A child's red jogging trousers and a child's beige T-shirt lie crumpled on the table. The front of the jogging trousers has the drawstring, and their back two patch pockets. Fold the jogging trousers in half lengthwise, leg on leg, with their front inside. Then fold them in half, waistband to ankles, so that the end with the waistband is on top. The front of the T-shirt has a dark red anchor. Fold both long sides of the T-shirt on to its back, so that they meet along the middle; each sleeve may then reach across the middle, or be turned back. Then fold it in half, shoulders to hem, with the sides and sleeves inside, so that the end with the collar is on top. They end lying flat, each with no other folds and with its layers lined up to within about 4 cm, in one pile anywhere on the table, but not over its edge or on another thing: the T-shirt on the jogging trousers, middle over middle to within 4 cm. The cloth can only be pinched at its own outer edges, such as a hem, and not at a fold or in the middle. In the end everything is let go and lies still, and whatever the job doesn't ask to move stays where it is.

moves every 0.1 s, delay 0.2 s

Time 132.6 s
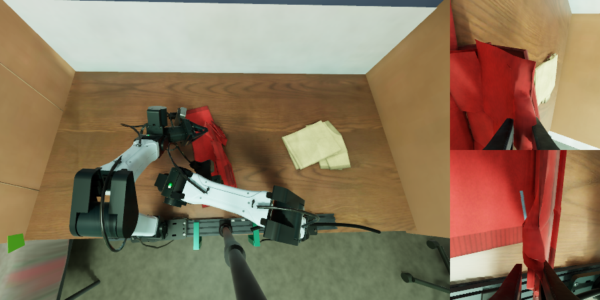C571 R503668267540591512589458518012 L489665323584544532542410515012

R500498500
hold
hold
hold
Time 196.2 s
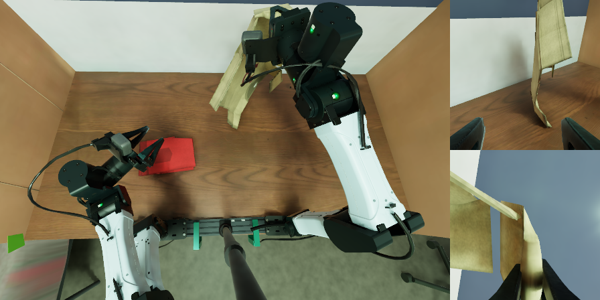C571 R532573354482510598477403505012 L456621300564504577577499436055

hold
hold
hold
hold
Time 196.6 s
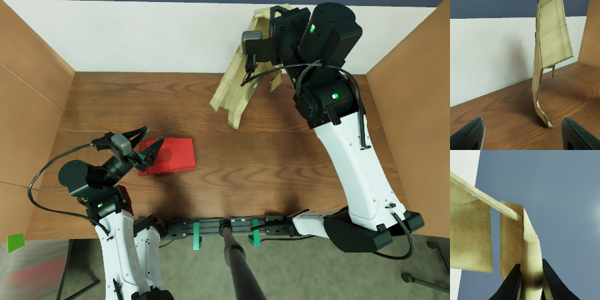C571 R532573354482510598477403505012 L456621300564504577577499436055

hold
hold
hold
hold
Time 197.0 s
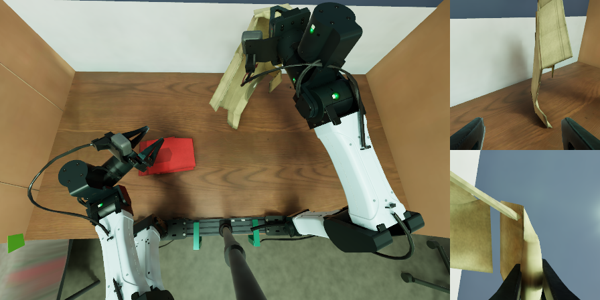C571 R532573354482510598477403505012 L456621300564504577577499436055

hold
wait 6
L514496504497497505500
L528493509494493509500
L526482511501492515500
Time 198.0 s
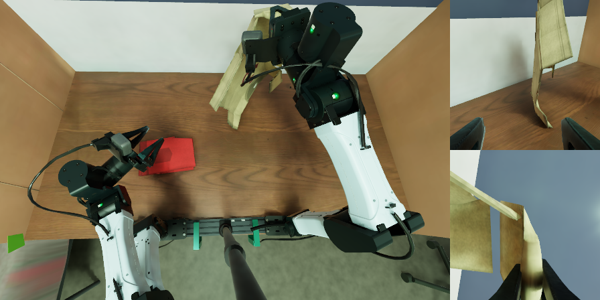C571 R532573354482510598477403505012 L457623300564506577577495436055

L522470515507488521505
L522474518503485520505
L518477517502485518500
L515478520502482518500
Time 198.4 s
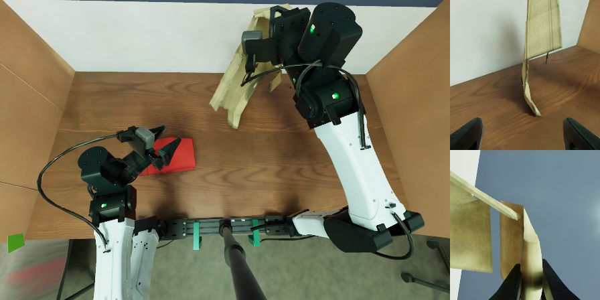C571 R532573354482510598477403505012 L470623301562520576578496437058

L517480522499480518500
L513481520500482515500
L511478521500481515506
L515479520499480515506
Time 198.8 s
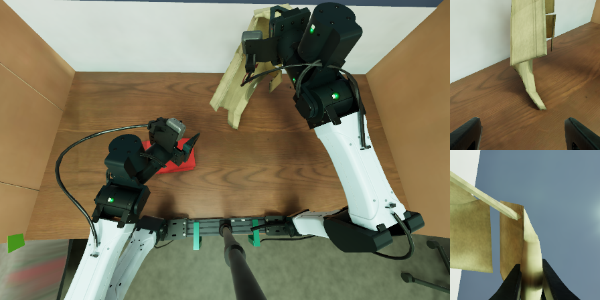C571 R532573354482510598477403505012 L482620305553534578581508442059

L515475517500483512500
L515475518500482511500
L517473518500481512500
L518474516501484509500
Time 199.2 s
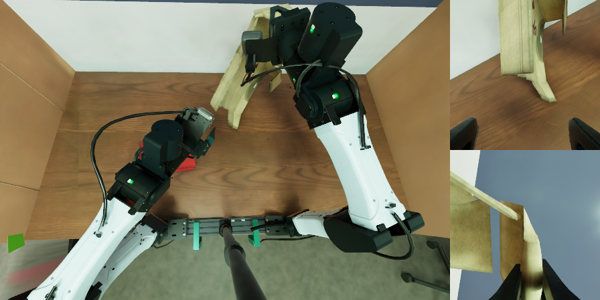C571 R532573354482510598477403505012 L491620309537549579584520449065

L517478520501484509505
L518481523500484509505
L514481519501487505500
L506490521503490501500
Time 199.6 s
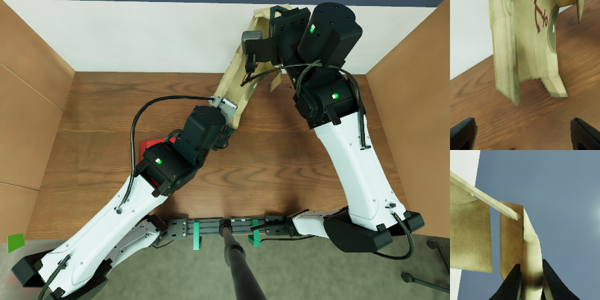C571 R532573354482510598477403505012 L500617314519557580584532457068

L499493522504493498500
L500495523504496497500
L499495517503497498500
L499495514502498498500
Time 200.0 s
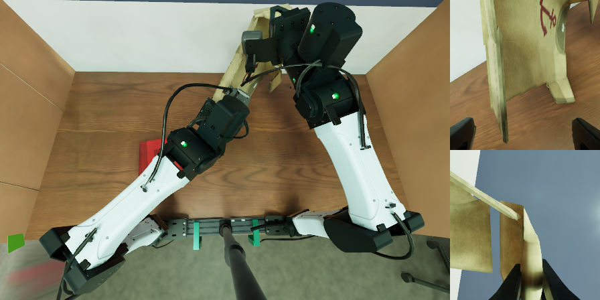C571 R532573354482510598477403505012 L504619320511558580586535462069

L500496513
L500497514
L501498513
L502498511
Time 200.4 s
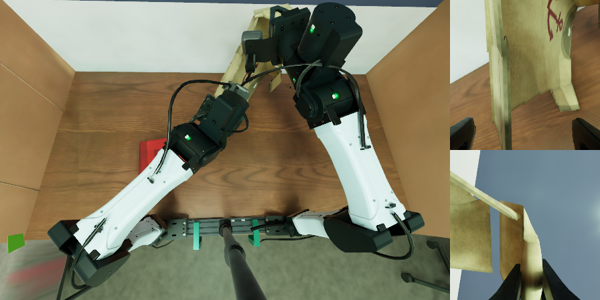C571 R532573354482510598477403505012 L504620324510558581587535465069

L502498511
L501498511
L501498510
L500497507
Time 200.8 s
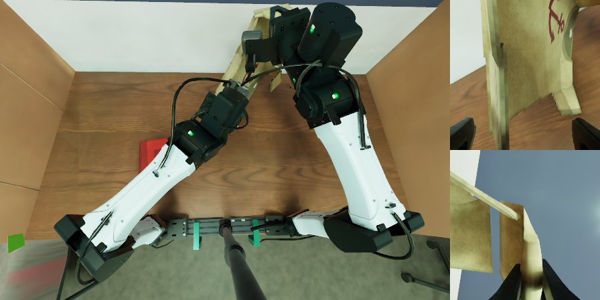C571 R532573354482510598477403505012 L505622327510557581587535465069

L500495505
L500494504
L500494504
L500494504
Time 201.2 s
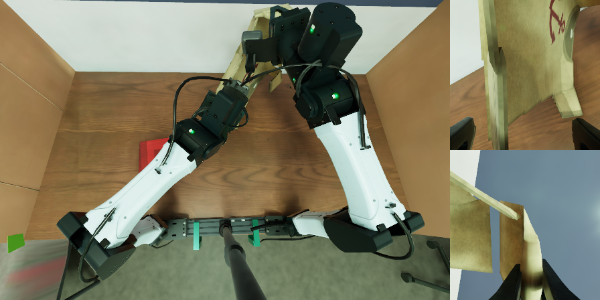C571 R532573354482510598477403505012 L505622328510558581587535465069

L500494504
L501493503
L501494502
L501496501
hold
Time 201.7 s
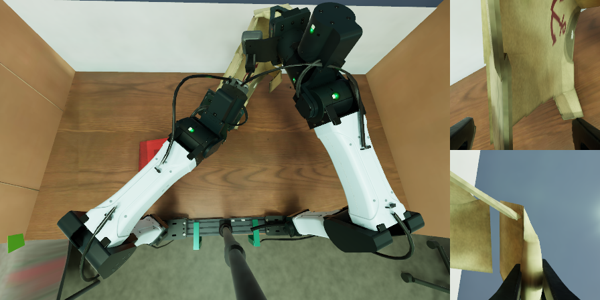C571 R532573354482510598477403505012 L505622329510557581587534465069

hold
hold
hold
L500500500500500500460
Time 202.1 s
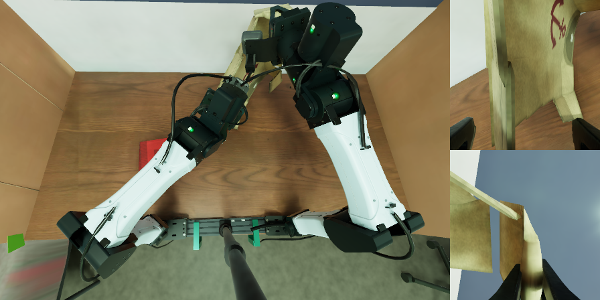C571 R532573354482510598477403505012 L505621329510557582587534465069

L500500500500500500460
L500500500500500500460
L500500500500500500470
L500500500500500500482
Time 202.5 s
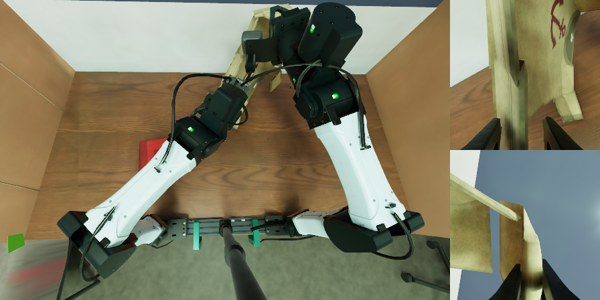C571 R532573354482510598477403505012 L505621329510557582587534465025

L500500500500500500490
L500500500500500500490
L500500500500500500490
hold
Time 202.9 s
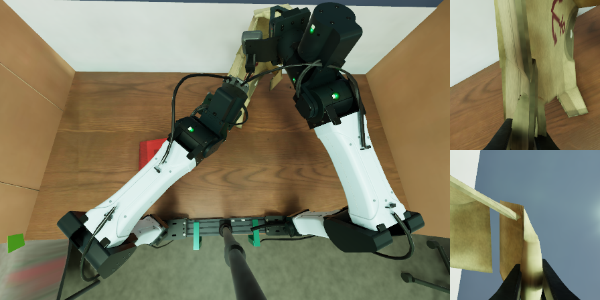C571 R532573354482510598477403505012 L505621329510557582587534465011

hold
hold
hold
hold
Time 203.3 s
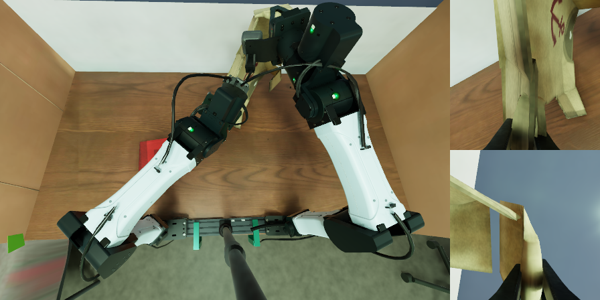C571 R532573354482510598477403505012 L505621329510557582587534465011

hold
hold
R510503508503500501490 L496497512504503507490
R519507517506499502490 L492494524509506513490
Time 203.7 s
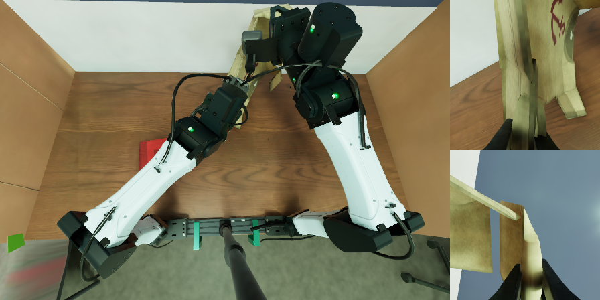C571 R532573354482509598477403505012 L505621329510557582587534465011

R525519523505499502490 L490493531511509518490
R525532525502498501490 L489496530510511523490
R521534524502496502490 L491497530509512525490
R520536525503496502490 L493495531510512525490
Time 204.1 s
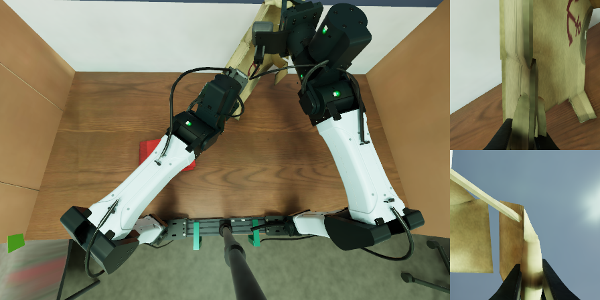C571 R539570358484497599481402494012 L503617338509548587583545467011

R519541527502496502490 L495492533510513525490
R518545529500496502490 L495491533510513525490
R518547529500496503490 L497489534511513525490
R518546528500497503490 L499488534511513525490
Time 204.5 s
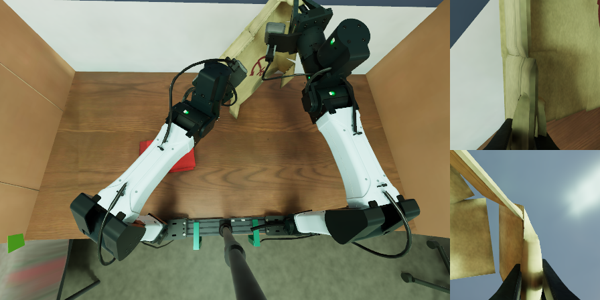C571 R546572365481484597485403481012 L500614350509538592567566466011

R517547528500497503490 L501487534511513525490
R517547527500497504490 L502486534511513524490
R516549527500497504490 L503485534511513524490
R516550527499497504490 L504484535512513523490
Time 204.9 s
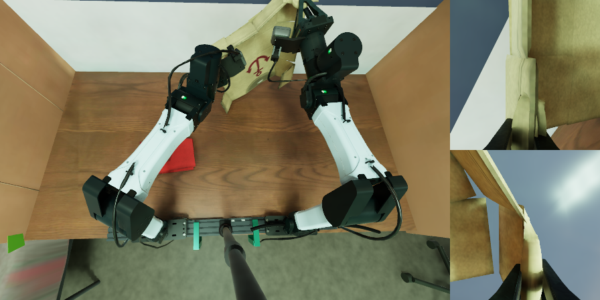C571 R553578372480473594489405470012 L498610363512528595546583470011

R514549526498497504490 L506485533511512522490
R512547523498498504490 L507487528510511520490
R510542520497498503490 L507489523508510517490
R508535515496499502490 L506493513506507511490
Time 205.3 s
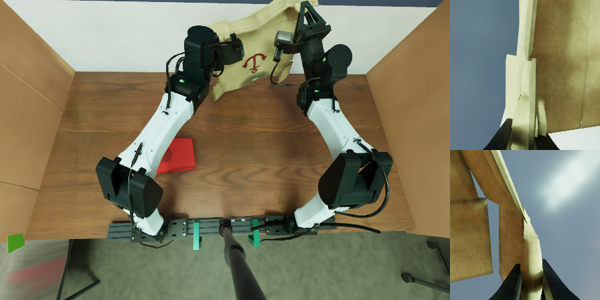C571 R558585379479464591493408461012 L498604375517520597524594477011

R508531513496499502490 L505493511505506509490
R507526511497500502490 L505493510504505508490
R507526511497500502490 L505493511504505507490
R507525511497500502490 L503497510503504506490
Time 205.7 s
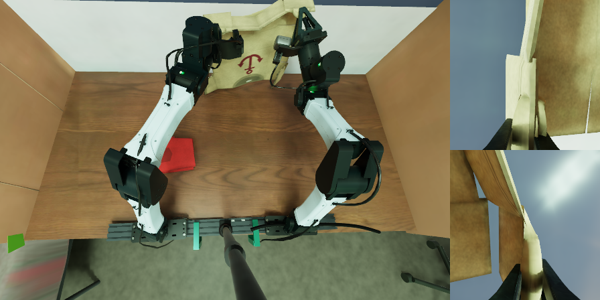C571 R559590382478461589495409459012 L499602381521515596510598482011

R507523511497500502490 L503499508502504505490
R507521511498500502490 L503500508501504505490
R507519510 L503499508501504505490
R507517510499501502490 L503498508502503504490
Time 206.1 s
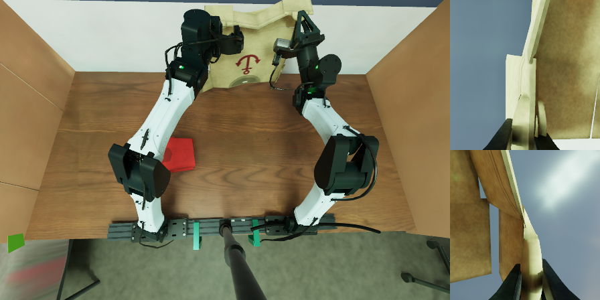C571 R560594384478460589497409458012 L500599384524512596504599486011

R507513508 L503500505501503503490
R506510506 L503502502
R506509505 L502502500
R506508505 L502501500
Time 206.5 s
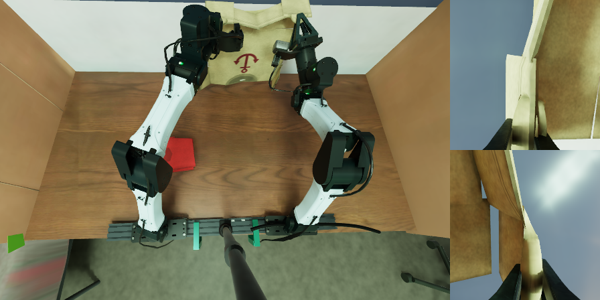C571 R560596385478459588498410457012 L500599387526511596500599488011

R505508505 L502502500
R504507504
R502504502
hold
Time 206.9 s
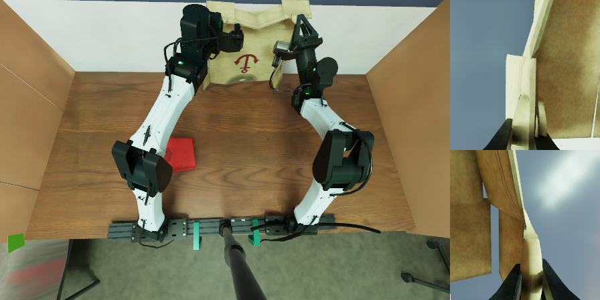C571 R561598386479460589498409459012 L501599386527512596499599488011

hold
hold
hold
hold
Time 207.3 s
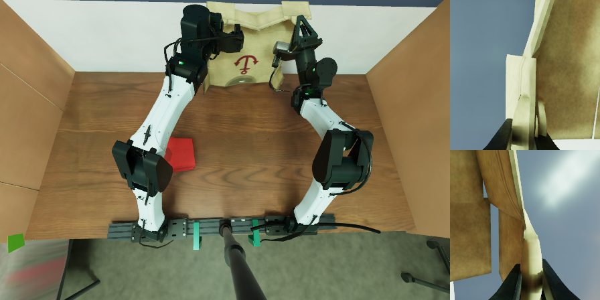C571 R562598387479460589498409459012 L501599387527512595499599488011

hold
hold
hold
hold
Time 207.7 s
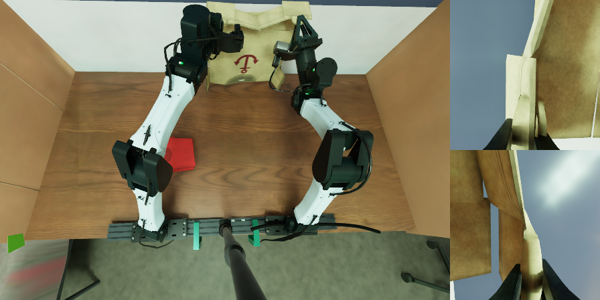C571 R562598387479460589498409459012 L501599387527512595499599488011

hold
hold
hold
hold
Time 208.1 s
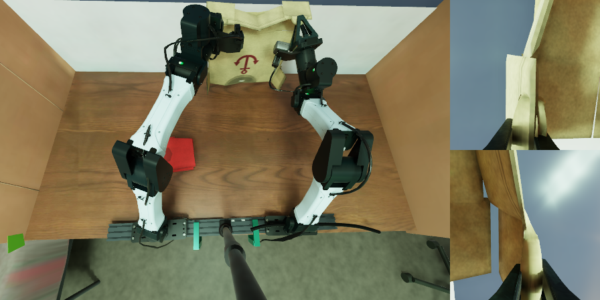C571 R562598387479460589498409459012 L501599387527512595499599488011

hold
hold
hold
hold
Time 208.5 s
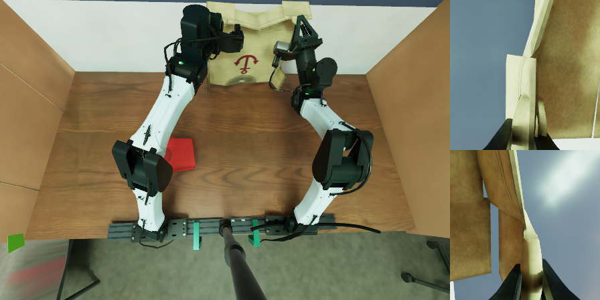C571 R562598387479460589498409459012 L501599387527512595499599488011

hold
hold
hold
hold
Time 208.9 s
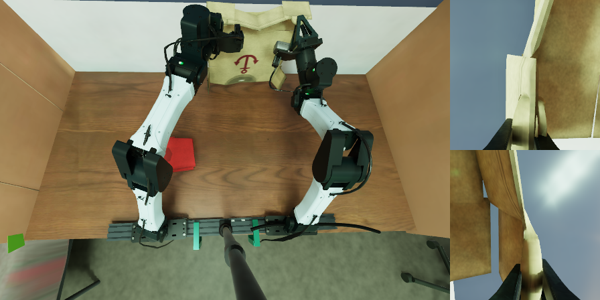C571 R562598387479460589498409459012 L501599387527512595499599488011

hold
hold
hold
hold
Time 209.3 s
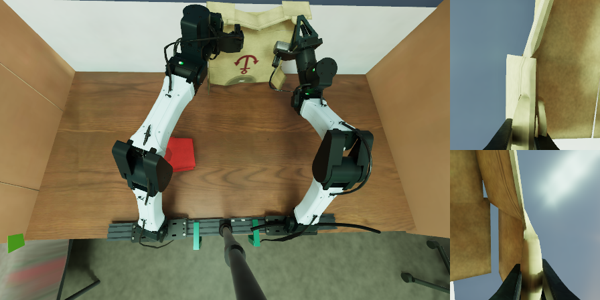C571 R562598387479460589498409459012 L501599387527512595499599488011

hold
hold
hold
hold
hold
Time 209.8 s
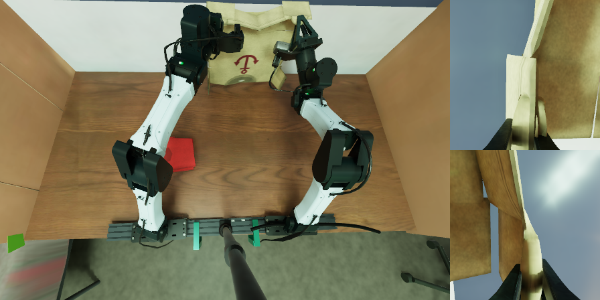C571 R562598387479460589498409459012 L501599387527512595499599488011

hold
hold
hold
hold
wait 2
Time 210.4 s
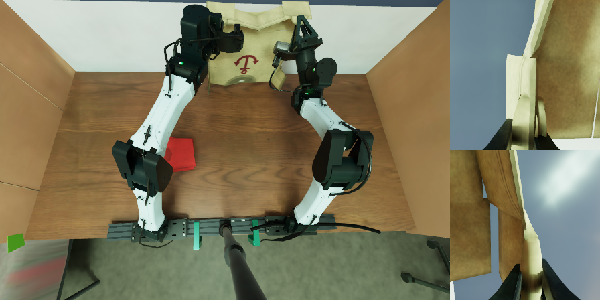C571 R562598387479460589498409459012 L501599387527512595499599488011

R500506491 L499504491
R500511482 L499509482
R500522472 L499514469
R500519462 L500504458
R500506464 L499488459504500499490
R500500462 L502484455505500498490
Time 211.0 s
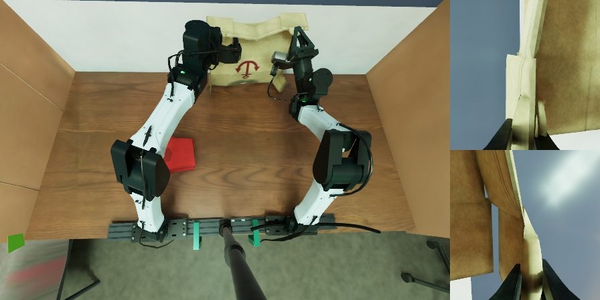C571 R562606382479461590498408460012 L500610384527517595498599483011

R500502458 L502489453505500498490
R500501466 L502494462
R500502465 L502496461
R500503460 L501498457
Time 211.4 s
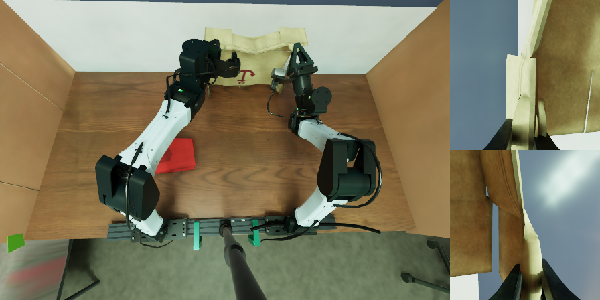C571 R562610371479461590498409459012 L499610372527514595498599486011

R500502466 L501496462
R500501465 L501494460
R500504461 L500496457503499499490
R500504467 L500498463
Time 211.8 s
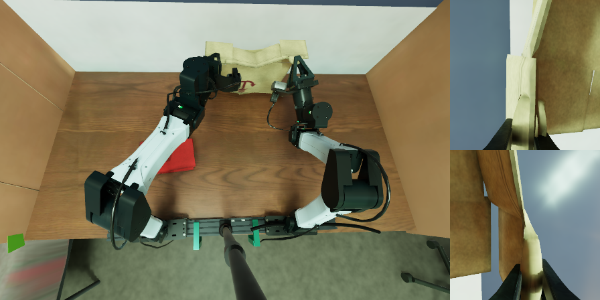C571 R562612361479460590498409459012 L500613362527514595498599486011

R500508468498499500490 L500501464501499499490
R500514465496499500490 L499507462500499499490
R500514468496499500490 L499509465
R500516468496499500490 L499511466499499499490
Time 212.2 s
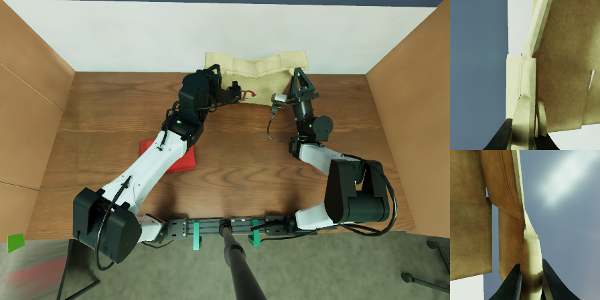C571 R562615351480462590498408460012 L500615352527515595498599485011

R500521467495499500490 L498515465498499498490
R500520470494499500490 L499515467
R500521469494499500490 L499516466498499498490
R499523466494499500490 L498519465497499499490
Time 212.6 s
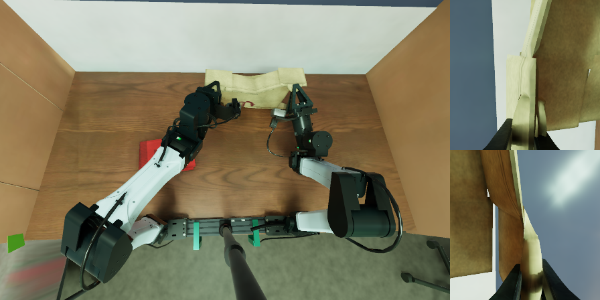C571 R562622341480467592498406466012 L500622342527519594497598482011

R499523470494499500490 L498516468
R499523469492499500490 L498518467497499499490
R499524467490499500490 L498521465495499498490
R499521470491499500490 L498517469496499498490
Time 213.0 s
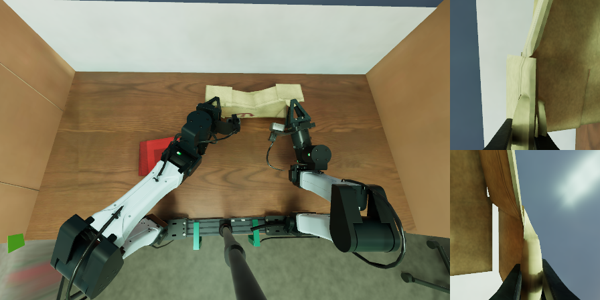C571 R562629332480473594498404473012 L500629333527523593497597477011

R499523470488499500490 L497519469494498498490
R499528468483499500490 L497523466491498499490
R499521470487499500490 L497520470492498499490
R499517470489499500490 L497519470493498498490
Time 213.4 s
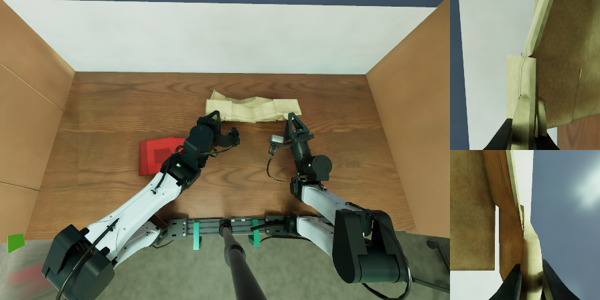C571 R562637323480488597498401487012 L500637324527530591497595469011

R499527469484499500490 L496522468492498498490
R499524472486499500490 L497521470492499498490
R499520472488499500490 L497521471491498497490
R499528471483499500490 L497524468489498497490
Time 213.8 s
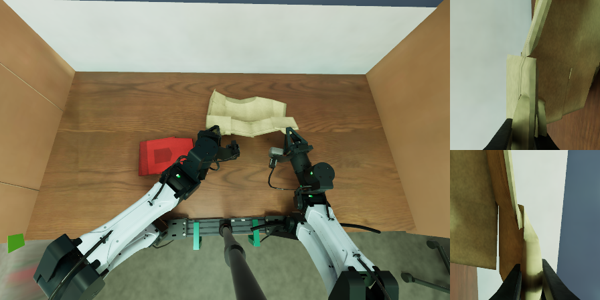C571 R562645314480506598499400506012 L500644314526541587496591459011

R499520476488499500490 L497520473492499498490
R499515478489499500490 L497521474489498498490
R498521476484499500490 L497524471485498498490
R498520473481499500490 L499527467482499497490
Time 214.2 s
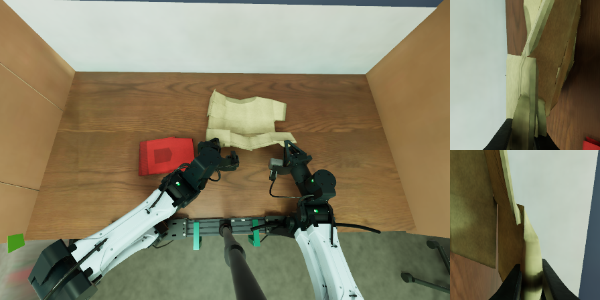C571 R562653304480524595499403524012 L499652306526551582496585448011

R498511474484499500490 L502524468482499495490
R499512475484499500490 L504523468481499494490
R499515475482499501490 L506524468481500494490
R498517475481499501490 L508524469481500494490
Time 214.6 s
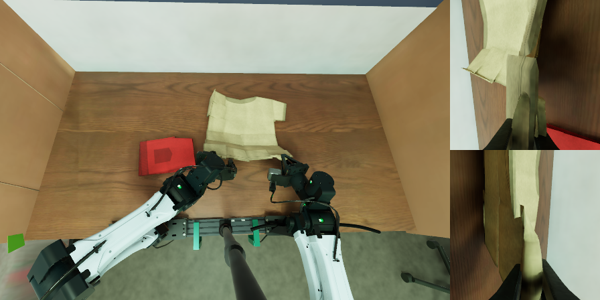C571 R562664294480549585499413550012 L497663296521569570495572431011

R498517477482499500490 L508526469480500494490
R498510486488499500490 L507519477486501495490
R499511487488499500490 L507517479487501496490
R499512486487499501490 L505519478487502498490
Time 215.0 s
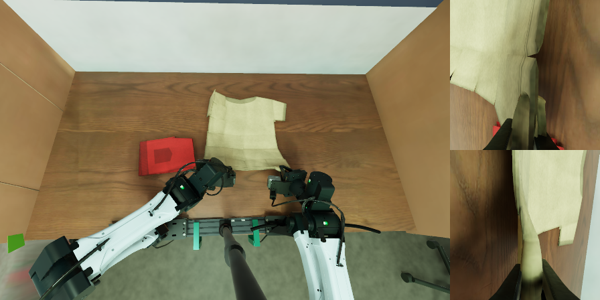C571 R562672285481567571500427569012 L497671288522581555499557418011

R498514485486498501490 L504522476486502499490
R497508490492498501490 L504515482490502498490
R496505491493498501490 L503514483491502498490
R496505491493498501490 L502514483492503499490
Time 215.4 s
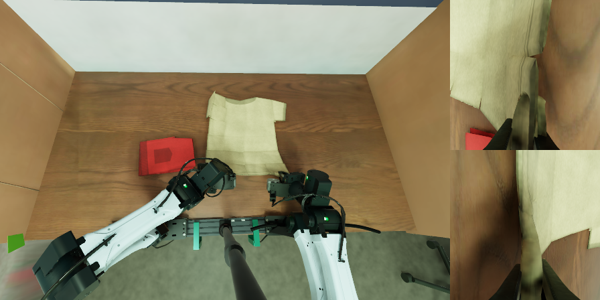C571 R562677281481577561500438579012 L498675284523586546500547412011

R497506491493498501490 L500516482491503500490
R497505492493498501490 L499516482492502501490
R497505492494498501490 L498516483492502501490
R497505492494498501490 L498516483492502501490
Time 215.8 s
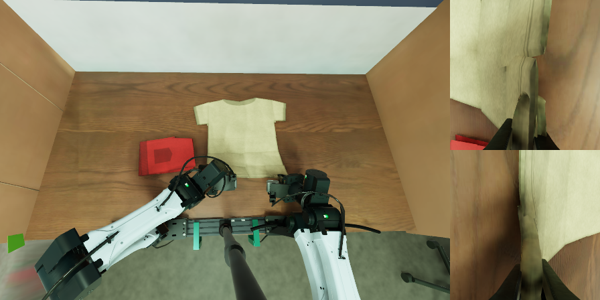C571 R562680278481581555500444583012 L499677281524588540501541409011

R497505492494498501490 L497517482492503501490
R497504493494498501490 L497515483493503501490
R497502495496498501490 L497513485494503501490
R497499497 L497510488496502501490
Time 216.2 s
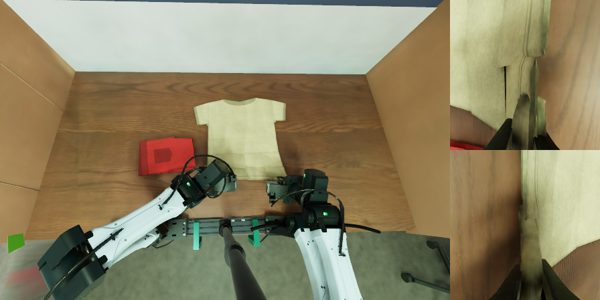C571 R562682277481585550500449586012 L499679280524590536501537407011

R496498498 L496510489496502501490
R496498498 L496509489497502501490
R497498498 L496509489497502502490
R497498498 L498506492
